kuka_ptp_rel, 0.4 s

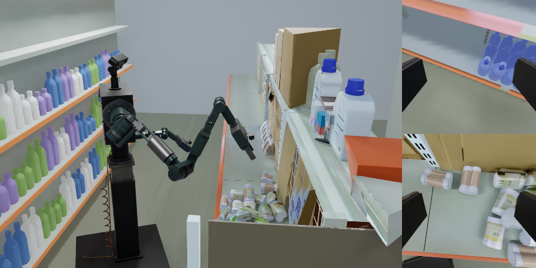R joints -47 50 112 -102 27 123 -2, 595 -633 207, 51 -15 -85, -29 -96 -1, 80. L joints -80 -88 102 -103 15 46 -18, 602 421 -209, 75 2 -67, 2 -100 -1, 80. Torso joints 84. Base. Head -30 36. Camera -76 -2109 885, 26 90 -34, 96 -28 0

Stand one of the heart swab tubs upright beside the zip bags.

R: GRIP(77.9)
SET_head({pan -0.98, tilt 0.07})
